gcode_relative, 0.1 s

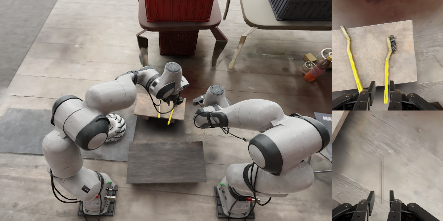R 386 -241 108, 0 0 -100, 45 -89 0, 30. L 455 -30 191, 0 0 -100, -24 -97 0, 28. Camera -108 -17 1210, 46 2 -89, 2 -100 -1

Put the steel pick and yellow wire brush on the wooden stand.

T2 G91 G1 X0.2 Y-0.9 Z-0.3 A0.0 B0.0 C0.0 S28.2
